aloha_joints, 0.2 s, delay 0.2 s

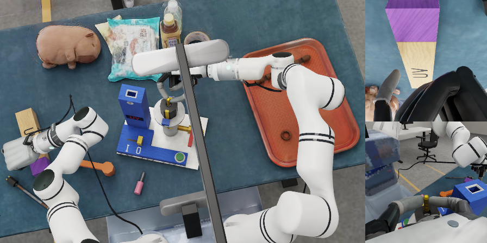R joints 76 -73 -12 -61 -112 62 97, 391 -15 274, -67 66 -34, 70 71 0, 6, tips 4 100 115, -12 108 146, -14 79 83, -30 81 74, -49 81 77. L joints -55 -110 -66 -48 -8 106 53, 405 428 87, 51 7 -85, -14 99 0, 78, tips 9 77 138, 25 144 148, 27 71 84, 38 79 72, 51 86 60. Camera -53 46 1417, 31 -7 -95, -22 -98 0
[-0.964, -1.920, -1.155, -0.829, -0.141, 1.855, 0.929, 0.76, 0.009, 0.077, 0.138, 0.025, 0.144, 0.148, 0.027, 0.071, 0.084, 0.038, 0.079, 0.072, 0.051, 0.086, 0.060, 1.335, -1.275, -0.206, -1.059, -1.951, 1.084, 1.701, 0.06, 0.004, 0.100, 0.115, -0.012, 0.108, 0.146, -0.014, 0.079, 0.083, -0.030, 0.081, 0.074, -0.049, 0.081, 0.077]

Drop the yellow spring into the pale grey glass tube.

[-0.964, -1.920, -1.155, -0.829, -0.141, 1.855, 0.929, 0.80, 0.009, 0.077, 0.138, 0.025, 0.144, 0.148, 0.027, 0.071, 0.084, 0.038, 0.079, 0.072, 0.051, 0.086, 0.060, 1.351, -1.276, -0.218, -1.061, -1.953, 1.060, 1.701, 0.00, 0.004, 0.100, 0.115, -0.012, 0.109, 0.146, -0.014, 0.079, 0.083, -0.030, 0.081, 0.074, -0.049, 0.081, 0.077]
